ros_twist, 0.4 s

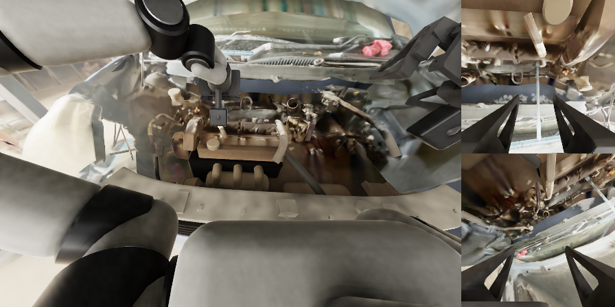R 326 -246 60, 79 3 -61, 27 88 39, 89. L 488 85 -38, 66 -2 -75, 2 100 0, 59. Base. Camera 65 62 158, 68 -1 -73, 0 -100 1

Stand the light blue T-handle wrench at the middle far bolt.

right_twist: {linear: {x: 0.000, y: 0.000, z: 0.000}, angular: {x: 0.00, y: 0.00, z: 0.00}}
right_gripper: {position: 0.089}
left_twist: {linear: {x: -0.003, y: -0.003, z: 0.017}, angular: {x: 0.00, y: -0.04, z: 0.00}}
left_gripper: {position: 0.060}
cmd_vel: {linear: {x: 0.000, y: 0.000}, angular: {z: 0.000}}
